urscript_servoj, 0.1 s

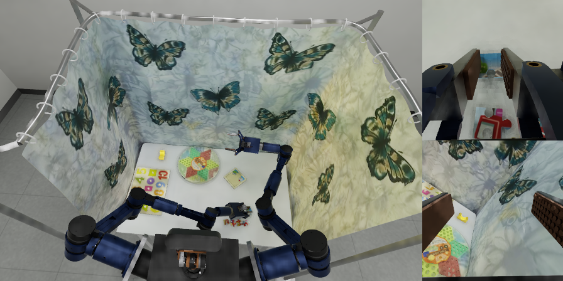R joints 159 -114 -57 24 108 -143, 586 -105 325, 11 99 -1, 75 -7 66, 75. L joints 22 110 -64 -25 37 -59, 307 -262 36, 29 -66 -69, -92 -40 -1, 21. Camera -146 -44 1390, 57 2 -82, 6 -100 2
servoj([2.7747, -1.9912, -1.0005, 0.4183, 1.8847, -2.4926]) # right
rq_move(2) # right
servoj([0.3776, 1.9210, -1.1094, -0.4313, 0.6415, -1.0235]) # left
rq_move(183) # left

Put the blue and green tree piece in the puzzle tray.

servoj([2.7735, -1.9972, -1.0026, 0.4176, 1.8847, -2.4912]) # right
rq_move(0) # right
servoj([0.3689, 1.9061, -1.1030, -0.4432, 0.6330, -1.0254]) # left
rq_move(194) # left
